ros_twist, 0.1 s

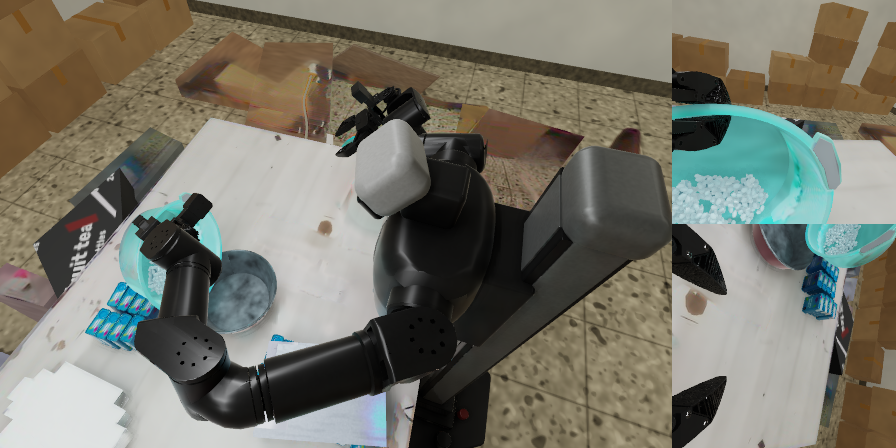R 363 -451 330, 70 26 -67, 34 -94 0, 92. L 704 69 411, 81 -36 -47, -52 -5 -85, 7. Camera 51 429 1182, 19 -55 -81, -94 -33 0

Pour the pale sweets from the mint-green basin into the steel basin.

right_twist: {linear: {x: 0.000, y: 0.000, z: 0.000}, angular: {x: 0.00, y: 0.00, z: 0.00}}
right_gripper: {position: 0.092}
left_twist: {linear: {x: -0.064, y: -0.014, z: 0.006}, angular: {x: 0.05, y: -0.27, z: -0.05}}
left_gripper: {position: 0.000}
